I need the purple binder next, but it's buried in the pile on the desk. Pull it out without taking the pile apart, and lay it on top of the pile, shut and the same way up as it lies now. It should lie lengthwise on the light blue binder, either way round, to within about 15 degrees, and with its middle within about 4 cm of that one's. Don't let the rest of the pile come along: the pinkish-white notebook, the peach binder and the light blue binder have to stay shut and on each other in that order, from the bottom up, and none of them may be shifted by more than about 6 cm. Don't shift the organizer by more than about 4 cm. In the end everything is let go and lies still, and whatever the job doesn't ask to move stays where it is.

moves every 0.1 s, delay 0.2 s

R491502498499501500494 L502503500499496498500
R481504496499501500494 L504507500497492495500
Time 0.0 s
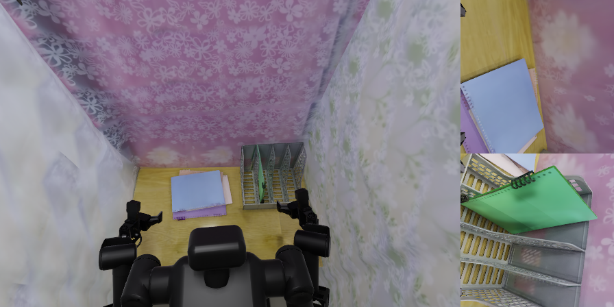C558 R563778365474556579595500531107e564773248 L406784354523560577597496475107e405770237

R469506494499501500487 L508509500496489493489
R465509492498502500490 L509509501496488492489
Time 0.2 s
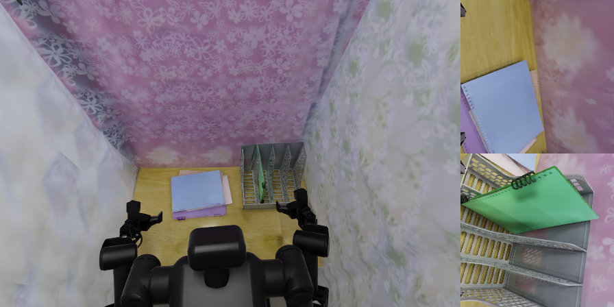C558 R560779364476557579595499530102e563773248 L406786354520561577598492481107e408772238

R473506494498500501494e496499496 L508505502498492494491e516507509
R473506494498500501490e498499497 L507506502498491494491e517507509
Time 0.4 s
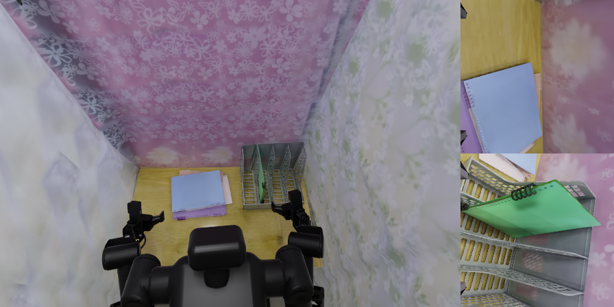C558 R555780363477558579596499528097e561773247 L407788354517562576599488488101e412774240

R471507494498502499491 L505510500495488493493
R473506494498500500493 L506507500497491494495
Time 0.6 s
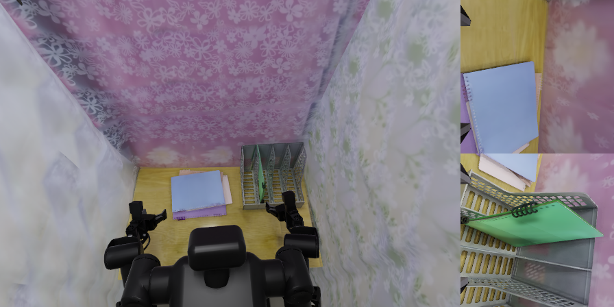C558 R549782362479559578596499527091e559774246 L409789354514563576598483496094e418776243

R473506495498500500491 L507504503498491494492
R469508496498502500493 L507510501496488493493
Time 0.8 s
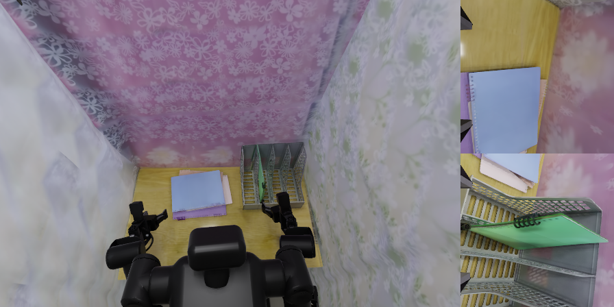C558 R543783361478560577596500527085e558774246 L410791354512565575597478503089e423778245

R472506497499500501495 L506506501497491494495
R473506498499500501493e494501499 L500510498496489494492
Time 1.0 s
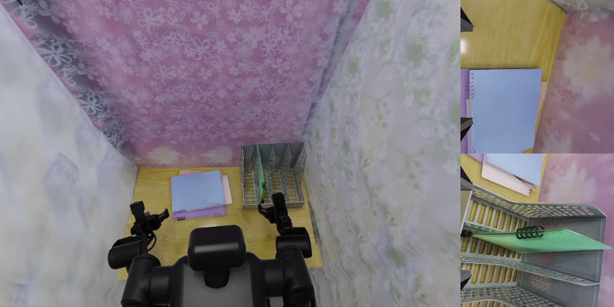C558 R538785360481561577597499525079e555774245 L413793354510566574596473511084e426778247

R470509498499501500494e492501501 L503512499496487492493
R475508498499500500495 L501512498496491495495
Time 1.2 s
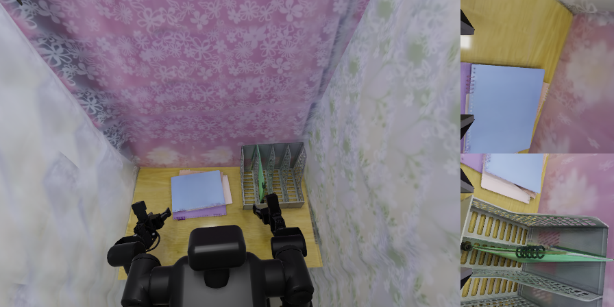C558 R533786360481561577597500524076e553775245 L413794355507567574594470518081e426778246

R473509500499500500494 L505511498496491494492
R469511501499502500495 L508511499495488492493e498497491
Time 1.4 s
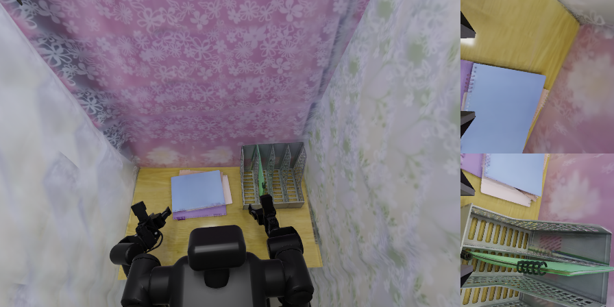C558 R527788359481562576597500524072e551775245 L413796354504569572591467526076e426778245

R473508500 L507512498495492494495
R473509501499500501495e495502506 L507511498496492495491
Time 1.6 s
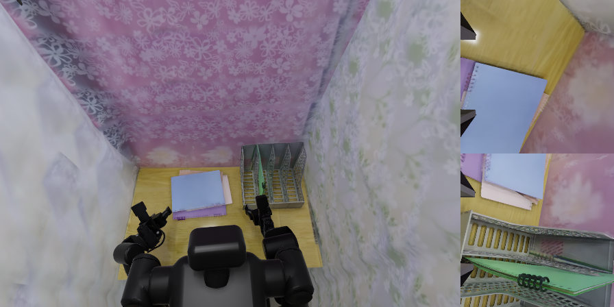C558 R522790359483563576598499522069e549775245 L415798354502571570586463536070e426778244

R470511503498501500500e494503509 L508511499496488493492e501497492
R477509502 L509510499496492494495e495497491
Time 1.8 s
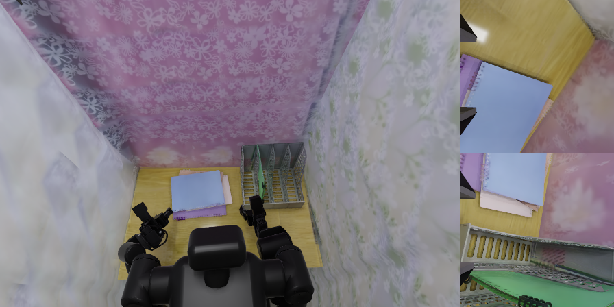C558 R517791359483563576598500521067e546775246 L415799354500573569582461542067e427777243

R475508502499500500495 L509512498496493494492
R470511502 L508512499495489492493
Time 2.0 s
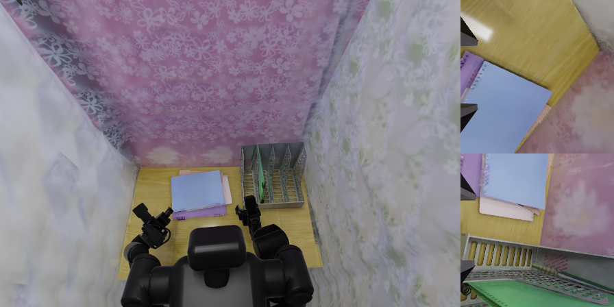C558 R512793360483564575598501522064e545776248 L417802354499575566577458548062e427777242

R473508501 L508510498496491494495e497498494
R474509501499501500500e497502508 L508510499497492494492e497498495
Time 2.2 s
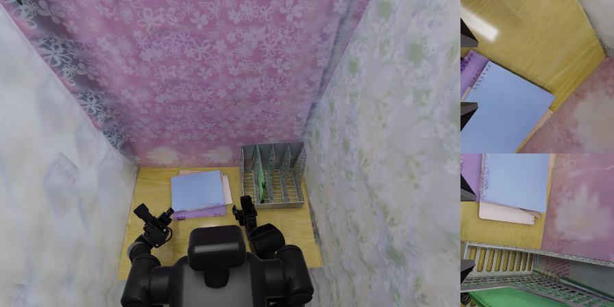C558 R507795360485564575598500520061e543776248 L418804354497577564570456556056e427777241

R470511503e499504514 L509513497495489493493
R476509502499500500500 L508510498496491494495
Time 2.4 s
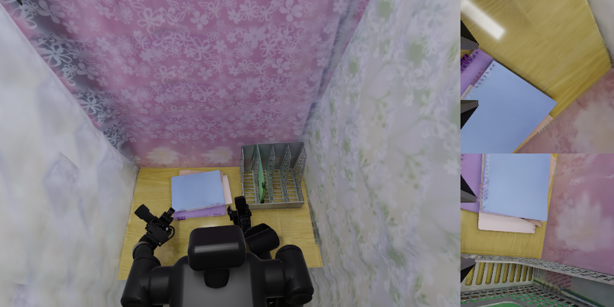C558 R502797360485565575598500519061e541777250 L419805354496578562565455561053e428776240

R477510502499500500493 L509509499496492494492e499500499
R471512504499502500493e499504516 L508512499495488493493e497500499
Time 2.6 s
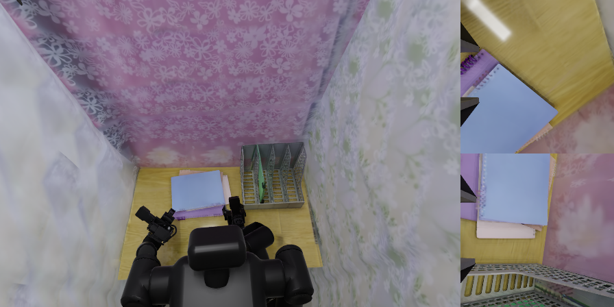C558 R497799361486565574598500519061e541777252 L421807354496580560559454566049e429776240

R476510502499500500495 L509510499496492494495
R478511504 L509510498496492494492
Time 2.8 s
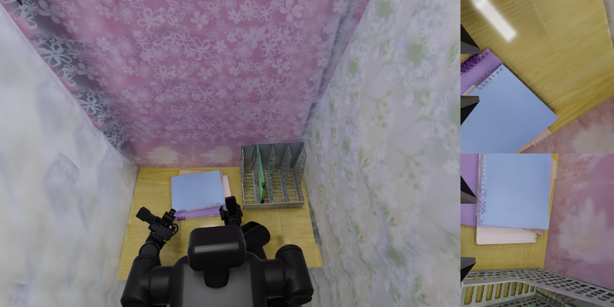C558 R491802361487566574599501517055e540778254 L422809354494582557550453573043e429776240

R472515505500501499500 L508511499495488493493e502501502
R477512503e501503518 L509508500497492495495e494500502
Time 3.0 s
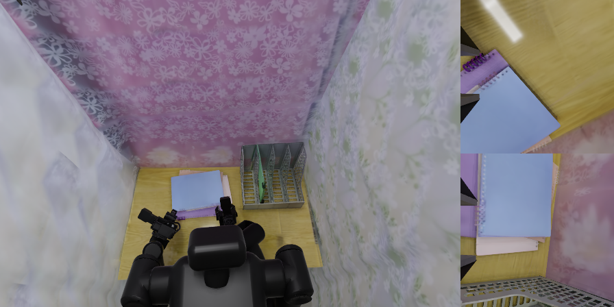C558 R487804362487566574598500518054e540778257 L423811353494584554544453577040e430776240

R478513504 L508510501497493495494
R476517508500500500500 L507514501494488494495
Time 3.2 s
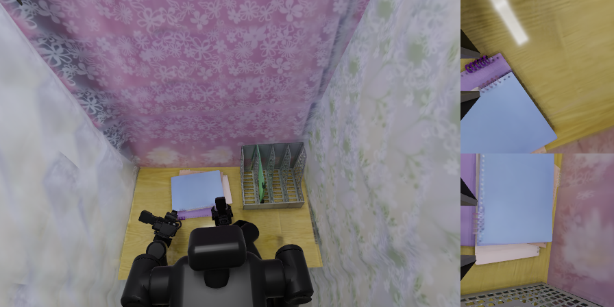C558 R482806362487567574599501517054e539779260 L425813353494585552536454581036e430777241

R478514504 L507510501495491495500e497502508
R480514506e500501521 L508510504496492496500e496503510
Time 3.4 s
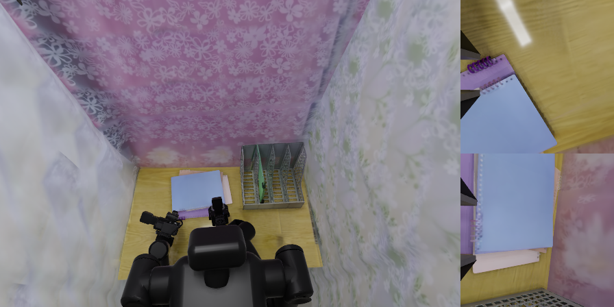C558 R479809364488566574599500516054e539779262 L425815353494587549530455584033e430777241

R476519508e500501526 L505515503494489496500
R483516507 L507511503495492496500
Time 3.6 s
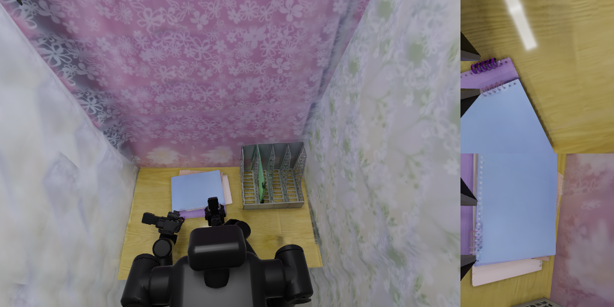C558 R473812365487567574599502516054e538779266 L426818353493589544520458588031e431778244

R485513506 L505510503496492497500e496503512
R484514506 L503511503495491497500e492503513
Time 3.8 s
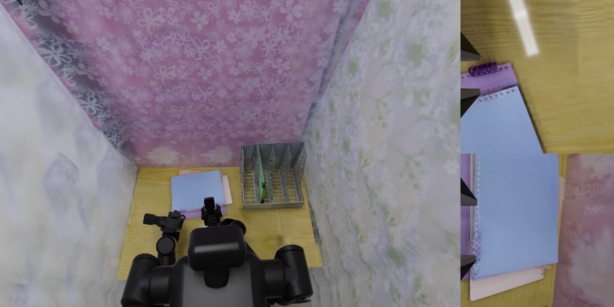C558 R469816366487567573599501516054e538779270 L428820354493591540513461591031e431778246

R483513505e499499522 L505510503495493497500
R487511505e501499521 L504507504497495498500
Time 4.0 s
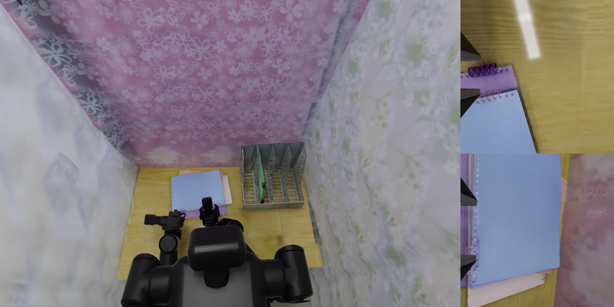C558 R466819368487567574599501516054e537779273 L428823354492593536505464593031e431779249

R492508506 L504506503498496498500e492502509
R493507503 L503506502498496499500e485501509
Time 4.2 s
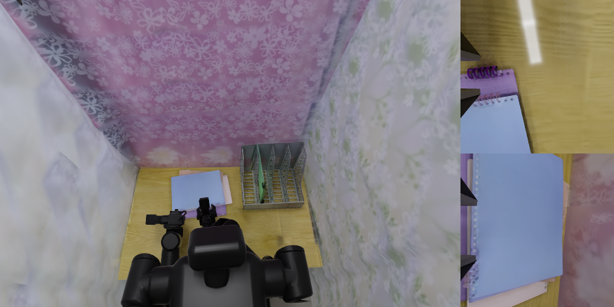C558 R463821368487567573599501516054e537779276 L428824355492594534501466594031e431779251

R493505502 L501505502498497500500
R493504502e505498518 L503503501498498499500
